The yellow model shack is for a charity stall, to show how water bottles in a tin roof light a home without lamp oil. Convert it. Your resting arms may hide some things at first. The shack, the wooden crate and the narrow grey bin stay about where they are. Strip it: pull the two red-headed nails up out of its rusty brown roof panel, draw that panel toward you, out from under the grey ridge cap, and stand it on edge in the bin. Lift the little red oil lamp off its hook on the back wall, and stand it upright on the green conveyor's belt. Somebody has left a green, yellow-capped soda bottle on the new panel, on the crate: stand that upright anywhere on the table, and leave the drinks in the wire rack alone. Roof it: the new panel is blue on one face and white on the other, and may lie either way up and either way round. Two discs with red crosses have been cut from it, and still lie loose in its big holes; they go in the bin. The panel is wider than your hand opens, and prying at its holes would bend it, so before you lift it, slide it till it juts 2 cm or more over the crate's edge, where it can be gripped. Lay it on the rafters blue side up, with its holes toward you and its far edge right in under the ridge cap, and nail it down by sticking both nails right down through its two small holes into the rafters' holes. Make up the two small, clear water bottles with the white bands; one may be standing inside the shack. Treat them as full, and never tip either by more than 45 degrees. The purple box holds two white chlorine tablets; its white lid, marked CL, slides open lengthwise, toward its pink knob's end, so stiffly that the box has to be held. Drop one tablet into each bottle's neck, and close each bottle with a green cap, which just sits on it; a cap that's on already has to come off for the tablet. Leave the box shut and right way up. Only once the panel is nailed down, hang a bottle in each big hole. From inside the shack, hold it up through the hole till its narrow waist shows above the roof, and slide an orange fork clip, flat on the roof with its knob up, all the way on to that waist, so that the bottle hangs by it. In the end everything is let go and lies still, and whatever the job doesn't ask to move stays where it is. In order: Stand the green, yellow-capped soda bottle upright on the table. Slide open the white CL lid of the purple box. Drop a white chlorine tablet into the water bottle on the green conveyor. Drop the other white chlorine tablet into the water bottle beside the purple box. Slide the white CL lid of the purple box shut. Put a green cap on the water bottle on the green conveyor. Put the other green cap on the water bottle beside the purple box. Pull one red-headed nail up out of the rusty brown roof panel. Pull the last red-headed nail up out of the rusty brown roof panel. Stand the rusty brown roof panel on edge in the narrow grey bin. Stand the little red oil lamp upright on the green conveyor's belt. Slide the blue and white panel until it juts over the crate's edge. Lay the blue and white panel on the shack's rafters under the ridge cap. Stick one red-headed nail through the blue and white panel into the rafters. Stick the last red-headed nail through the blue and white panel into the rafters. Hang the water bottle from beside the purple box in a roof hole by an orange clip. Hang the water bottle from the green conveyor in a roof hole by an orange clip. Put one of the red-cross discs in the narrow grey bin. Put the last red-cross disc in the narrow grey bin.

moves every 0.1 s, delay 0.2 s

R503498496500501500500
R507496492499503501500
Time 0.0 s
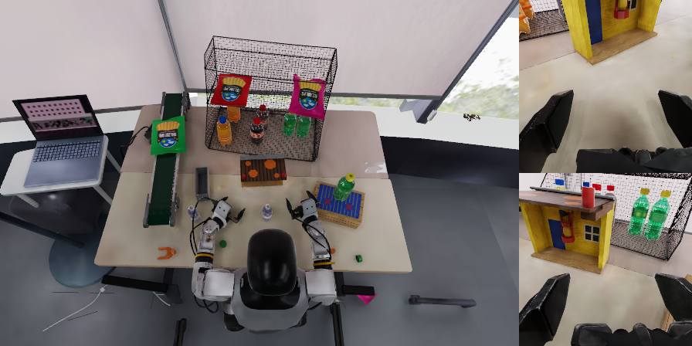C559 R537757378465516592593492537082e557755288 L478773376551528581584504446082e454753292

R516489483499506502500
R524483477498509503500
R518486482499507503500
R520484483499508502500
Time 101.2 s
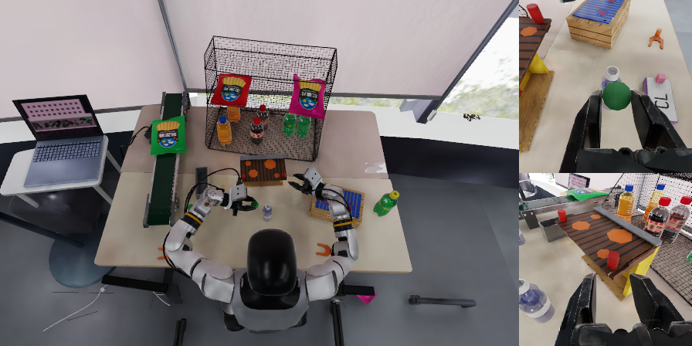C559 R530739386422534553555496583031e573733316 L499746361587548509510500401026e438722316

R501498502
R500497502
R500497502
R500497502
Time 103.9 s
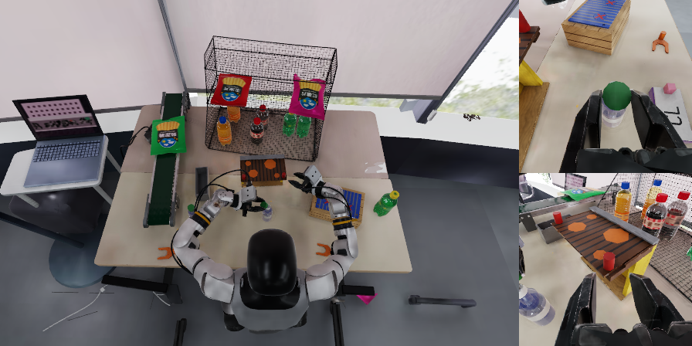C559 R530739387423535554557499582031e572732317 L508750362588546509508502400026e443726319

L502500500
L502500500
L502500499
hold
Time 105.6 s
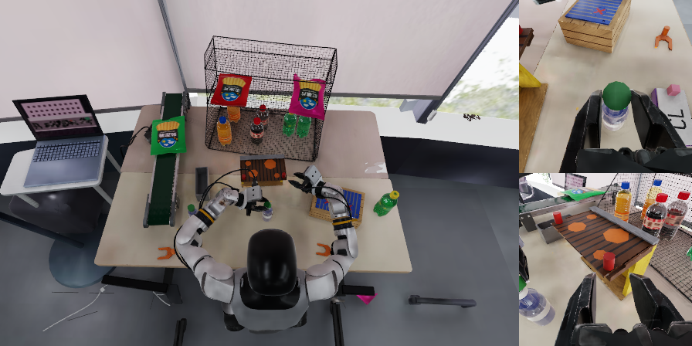C559 R530739387423535554557499582031e572732317 L511750363585552508507504400026e445724322

L500505498498499512490
L499505499498499512490
L499505499499500512490
L499506499499500511490
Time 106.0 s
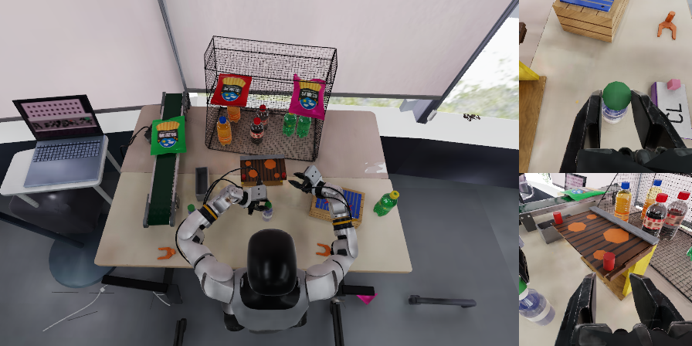C559 R530739387423535554557499582031e572732317 L511751363577563507507503400026e447721324

L499506499499499510490
L498505500499499510490
L498505500499500509490
L498505500499500509490
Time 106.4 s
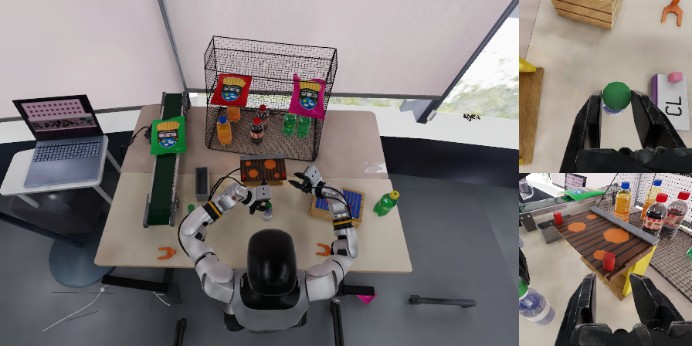C559 R530739387423535554557499582031e572732317 L511752362568573507506503400026e449718327

L498505500499499508490
L498504501499499508490
L497504501499499506490
L498503501499499505490
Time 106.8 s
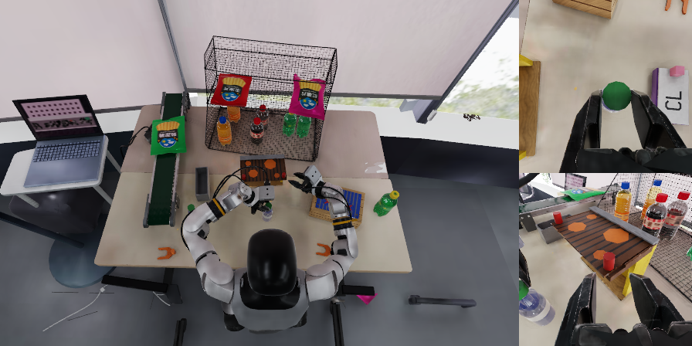C559 R530739387423535554557499582031e572732317 L511753362561579506506503400026e452715329

L498502501499499503490
L498502501
L498502501
L498502501
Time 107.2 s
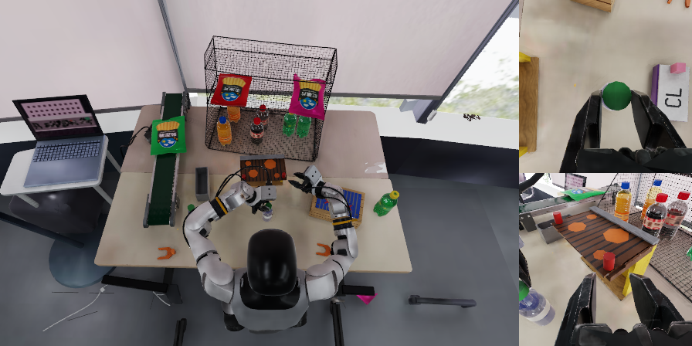C559 R530739387423535554557499582031e572732317 L511754362558582505506503400026e453714330

L499502501
hold
hold
hold
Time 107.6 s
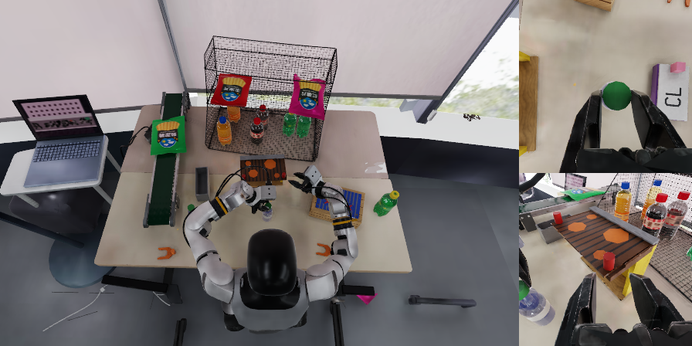C559 R530739387423535554557499582031e572732317 L511754362557582505505502400026e453714330

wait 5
L499501499500499500516
L499501499500499500516
L500501499500500500514
L503495501
L502494501
L501496501
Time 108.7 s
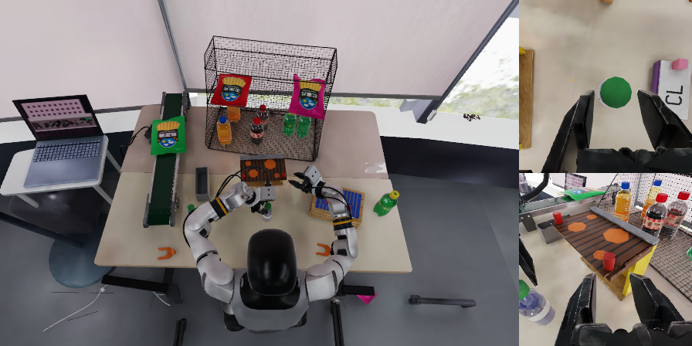C559 R530739387423535554557499582031e572732317 L510755362556583505507501400041e453715330

L501497501
L501497501
L500498501
hold
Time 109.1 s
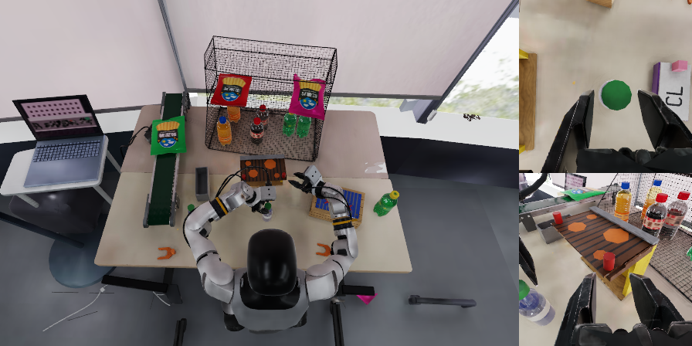C559 R530739387423535554557499582031e572732317 L511754362557582505506502400041e453715330

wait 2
R499501501 L499498500
R497501502 L498496500
R494503504 L497490499
R492506506 L496486499
R489508507 L494483498500499499500
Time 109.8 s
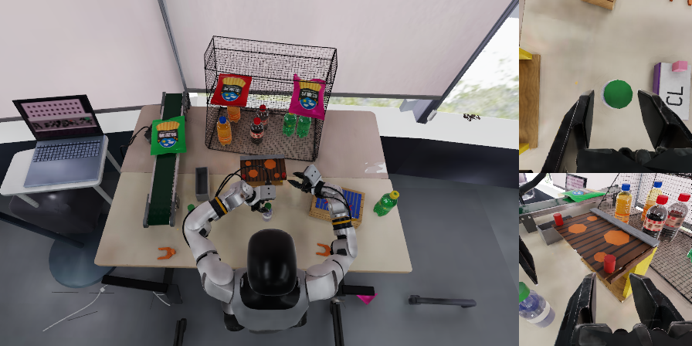C559 R529738387423535554557499582031e572733317 L510753363557582506506503400041e453714330

R487509508500500500500 L492482498499498498500
R487508508 L487481498500495494500
R488508508 L482480499502492491500
R493506506 L478480498503489487500
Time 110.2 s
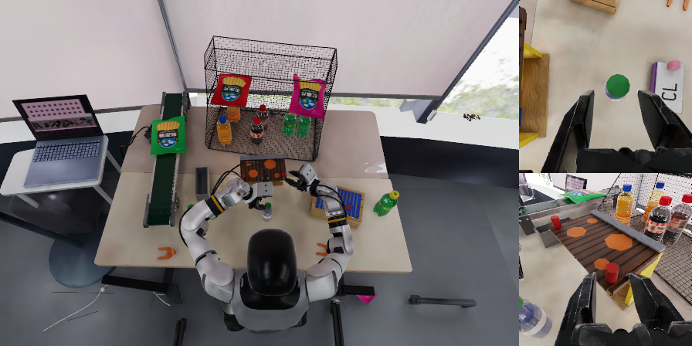C559 R525740390423534554557499582031e569733319 L508747363558581508508504400041e450711328

R495506504 L475479499504486485500
R497505502 L476479501504486483495
R498503500 L477478504506487482495
R499503500 L479483514507487482500
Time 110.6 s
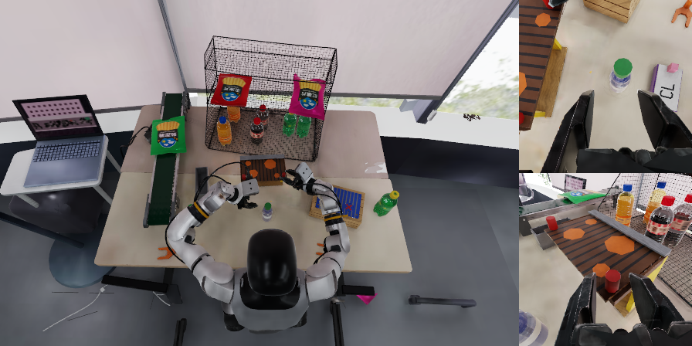C559 R523741392423534554557499582031e567733321 L498741363566572521525505403040e440712321

R499502499 L481488521507486482500
R499502499499500500468 L482494530506486483500
R499502499499500500468 L481498531505486485500
R499502499499500500482 L484500528505489488500
